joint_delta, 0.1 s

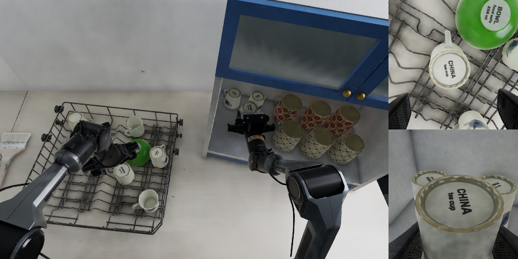R joints 10 119 -52 16 -46 -9, 518 -261 132, 97 -4 -25, -4 -100 0, 60. L joints -18 101 -74 -1 63 -43, 330 184 149, 10 -3 -99, 40 -91 7, 82. Camera 11 -2 871, 52 -7 -85, -6 -100 4

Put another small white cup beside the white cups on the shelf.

R493535446497523499481 L501508506506496500501
